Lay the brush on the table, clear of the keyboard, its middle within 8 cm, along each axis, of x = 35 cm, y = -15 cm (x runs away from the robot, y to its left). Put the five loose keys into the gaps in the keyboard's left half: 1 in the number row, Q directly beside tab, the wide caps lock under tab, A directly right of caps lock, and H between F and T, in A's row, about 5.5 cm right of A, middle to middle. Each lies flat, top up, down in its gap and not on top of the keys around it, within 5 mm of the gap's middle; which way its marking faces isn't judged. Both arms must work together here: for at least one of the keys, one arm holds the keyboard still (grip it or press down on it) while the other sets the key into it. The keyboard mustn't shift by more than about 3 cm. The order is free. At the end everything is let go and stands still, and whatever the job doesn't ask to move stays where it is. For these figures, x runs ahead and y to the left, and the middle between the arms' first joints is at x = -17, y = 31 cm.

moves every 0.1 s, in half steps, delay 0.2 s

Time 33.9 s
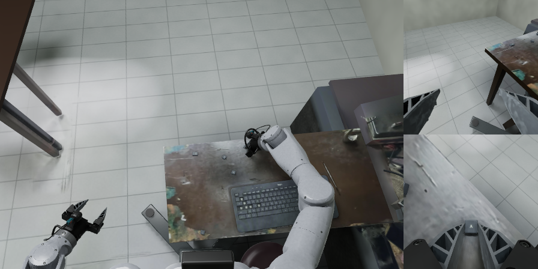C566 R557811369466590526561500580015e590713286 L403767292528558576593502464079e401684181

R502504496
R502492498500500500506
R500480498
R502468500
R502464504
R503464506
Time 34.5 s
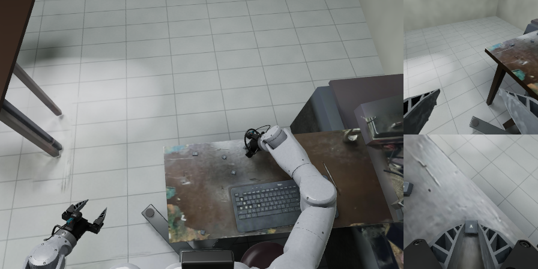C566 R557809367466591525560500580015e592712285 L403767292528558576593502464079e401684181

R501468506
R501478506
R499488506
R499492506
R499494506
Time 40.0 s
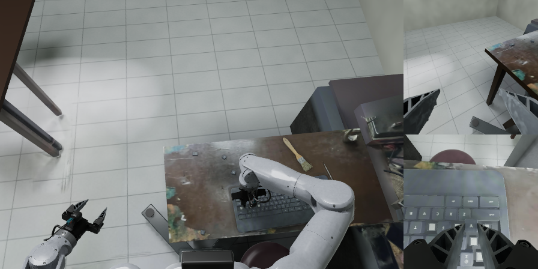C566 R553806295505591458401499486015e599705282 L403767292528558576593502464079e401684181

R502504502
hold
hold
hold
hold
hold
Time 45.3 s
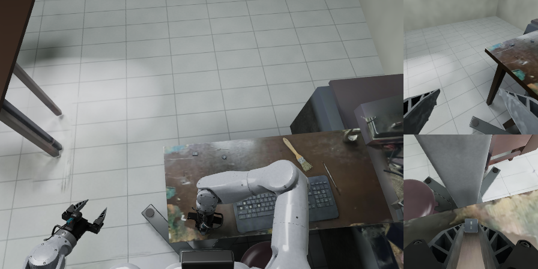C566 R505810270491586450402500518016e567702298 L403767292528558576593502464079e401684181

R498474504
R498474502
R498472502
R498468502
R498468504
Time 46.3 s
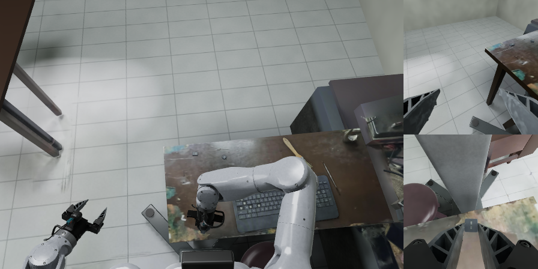C566 R505799270491587451402500518016e572694298 L403767292528558576593502464079e401684181

R509500509500510500500e512494497
R537506534498534498500e541480488
R577512568495564493500e577464476
R610514600497592492500e603454457
R632514620503608494500e617450438
R644510622506612497500e617456424
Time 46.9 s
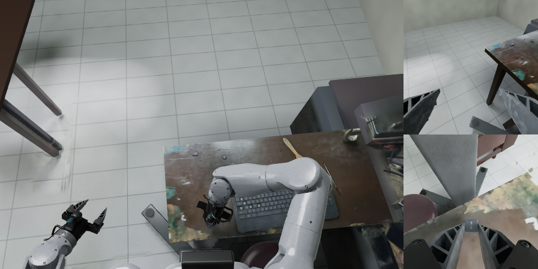C566 R516800281473585455418504557016e583689292 L403767292528558576593502464079e401684181

R644506608508606499500e603468418
R624504579508586501500e578480428
R586502545504554500500e547490451
R536500518502522500500e520496478
R507500507
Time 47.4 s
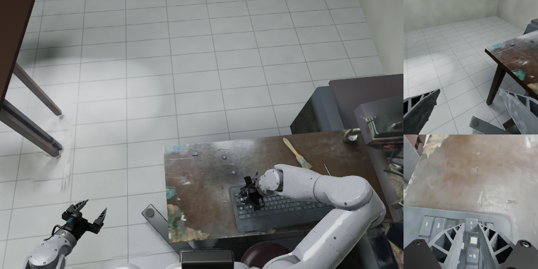C566 R546802304451587492484500599016e604682278 L403767292528558576593502464079e401684181

hold
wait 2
R502504500
R502506498
R502508498
R502510498
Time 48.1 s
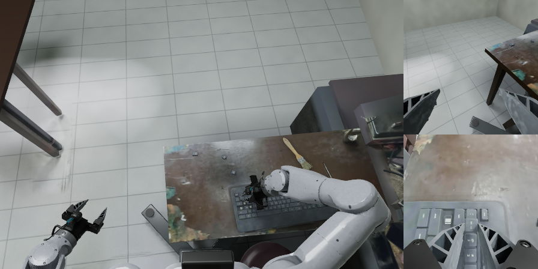C566 R547803304450587494487500599016e606682276 L403767292528558576593502464079e401684181

R500508498
R500506500
R500508502
R498508502
R498508502
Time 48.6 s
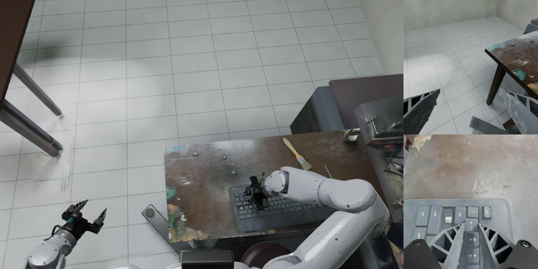C566 R548805304450587494487500599016e605683277 L403767292528558576593502464079e401684181

R498508502
R498506502
hold
hold
hold
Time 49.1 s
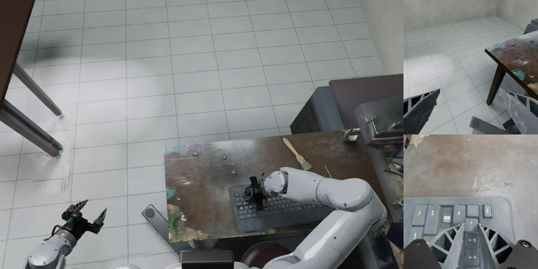C566 R548807304451587493487500599016e605684278 L403767292528558576593502464079e401684181

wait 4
R500500500500498500514
R500500500500498500506
hold
R500498500
R500486500500500500508
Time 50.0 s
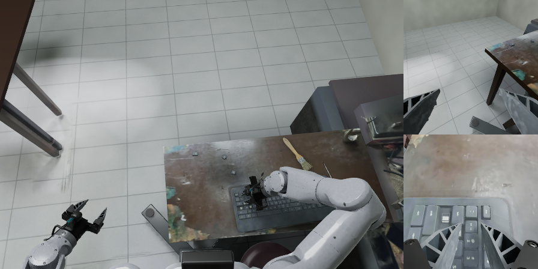C566 R548806304450587493486500599022e605684277 L403767292528558576593502464079e401684181

R500476500500500500508
R502470500
R502472500
R502482502
R502494500
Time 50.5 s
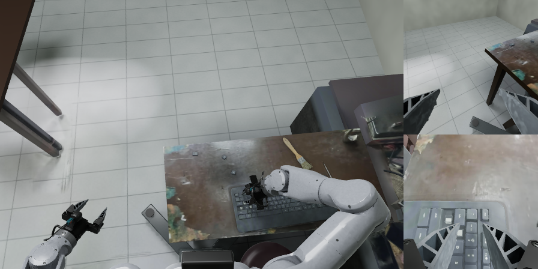C566 R547801305450587493486500599029e606682276 L403767292528558576593502464079e401684181

hold
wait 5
R504500500500502500500e504502496
R515500508500508498500e514504485
R531498515502516498500e527510469
R544496523504522498500e539514452
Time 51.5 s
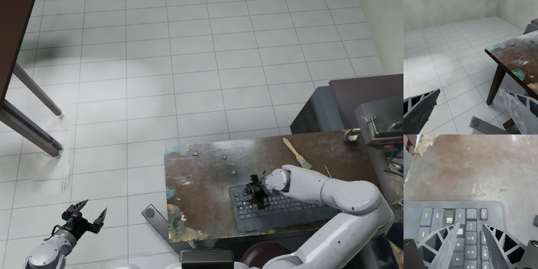C566 R549801305451587494488500599029e608681272 L403767292528558576593502464079e401684181

R560496526504530496500e547520435
R573496528507536495500e551526419
R588496523507542495500e550530405
R599496514504548496500e546536392
R608496505502552496500e538540383
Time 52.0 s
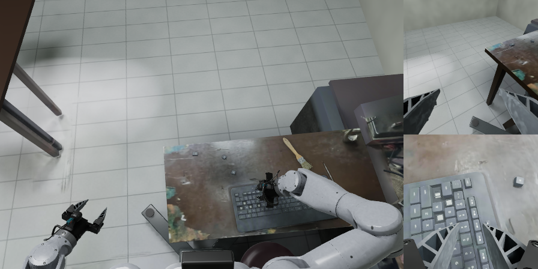C566 R568800310457590512520496598029e619688253 L403767292528558576593502464079e401684181

R613498492500554496500e527544378
R615500478498554496500e515546375
R615506462496556498500e503546378
R608508449496554498500e492546381
R598508444496552500500e483542390
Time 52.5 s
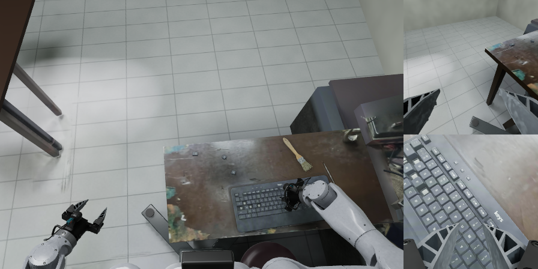C566 R595801306470592526558496581029e624696228 L403767292528558576593502464079e401684181

R585508441494548499500e476538403
R573512439494542499500e473534417
R554508447496534502500e473528433
R539506458498526502500e477520451
R525504476500516500500e485512470
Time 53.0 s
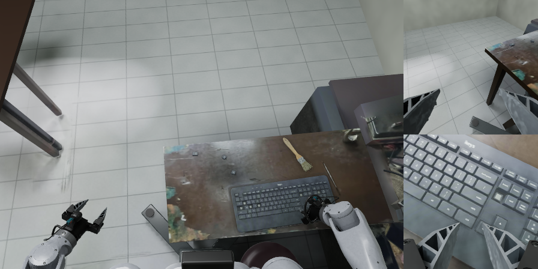C566 R614804291482594529585500553029e620705206 L403767292528558576593502464079e401684181

R513502491500506500500e495504489
R506498501
R504498502
R502498502
hold
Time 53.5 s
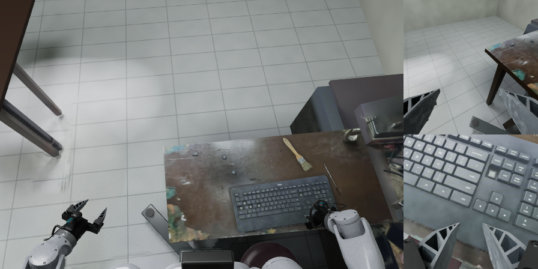C566 R617804288484594530588500547029e617707201 L403767292528558576593502464079e401684181

R504498502
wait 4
R500504500
R500508500
R500510500
R500510502
R498510502
R498508502
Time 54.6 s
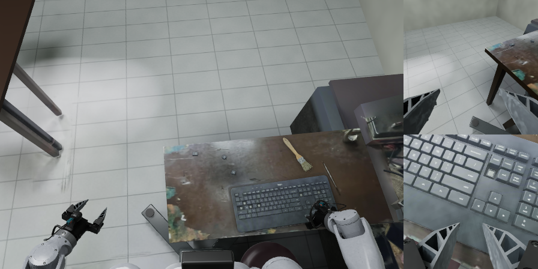C566 R618806288484594531588500547029e618707202 L403767292528558576593502464079e401684181

R498508502
R500510502
R500510502
R500510502
R498508502
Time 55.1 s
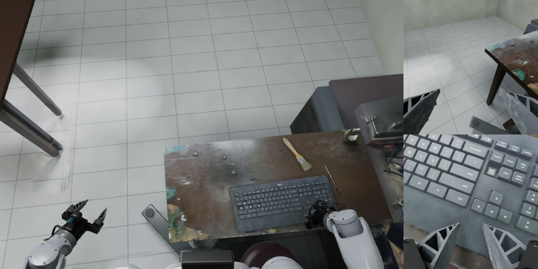C566 R618808289484594530588500547029e618708203 L403767292528558576593502464079e401684181

R498506500
R498504500
hold
hold
hold
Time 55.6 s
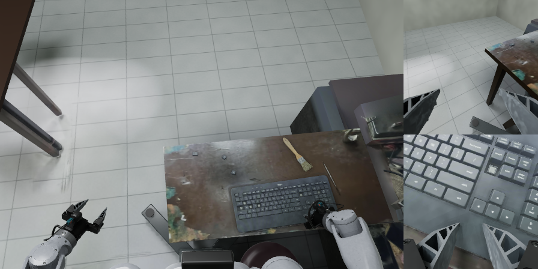C566 R618809289484594531588500547029e618708203 L403767292528558576593502464079e400685182

hold
L500502502e498500502
L499506508e491502509
L498512518496500500500e484504520
L497518528e474506534
L498520540494500499500e467508545
L499528546492502497500e462512556
L504532557492502499500e461514568
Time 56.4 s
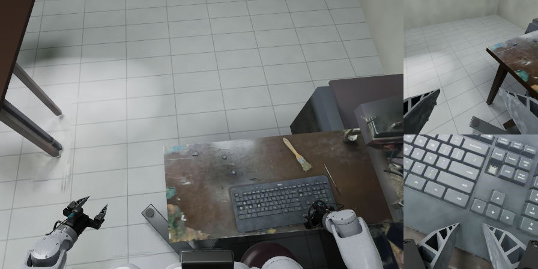C566 R618809289484594531588500547029e618708203 L403771297528560575594500465079e396686188

L507538565490502501500e460516578
L517540572490504499500e460518590
L522542581490504501500e465520601
L531546586488504503500e472522610
L545548591488506503500e480524617
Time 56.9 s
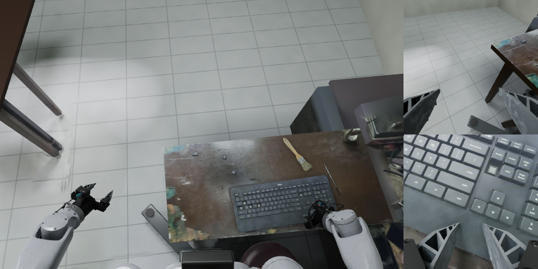C566 R618809289484594531588500547029e618708203 L405780314529567569593496464079e388690209

L556548594488506503500e491526624
L569548594488506503500e503528627
L585550591487508505500e514530630
L595544594489510507500e528528634
L611538592489510507500e543528631
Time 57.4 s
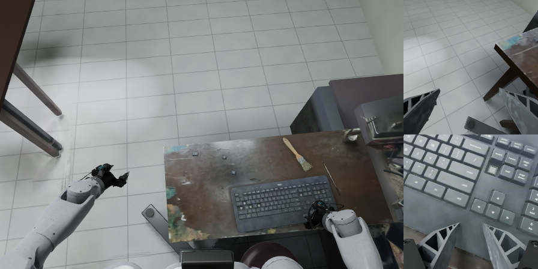C566 R618809289484594531588500547029e618708203 L419793337529575559592495462079e387696239

L622538581489510507500e555528626
L635532575491512505500e568526620
L644530563491512507500e579524611
L651524554491512509500e590524602
L659518541491512507500e597522591
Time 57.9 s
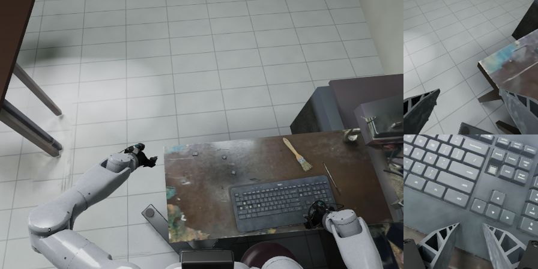C566 R618809289484594531588500547029e618708204 L449803357528582549589496456079e401703269

L660514529493512505500e600518579
L659510515493514505500e604516567
L654508504493514507500e605514555
L649502496495512506500e604512545
L644498487495512506500e597510534
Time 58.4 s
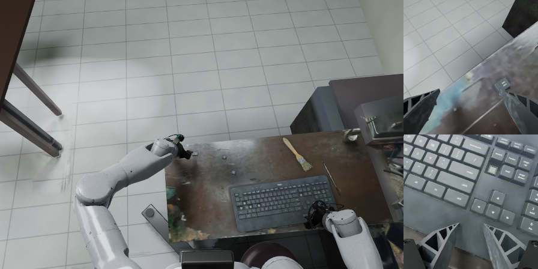C566 R618809289484594531588500547029e618708204 L488806364527588540585498447079e425707289

L631498480495512506500e592508524
L619494476498510504500e583506517
L603494475498508504500e573504512
L587494475498508502500e562502506
L569494477498506502500e550502503
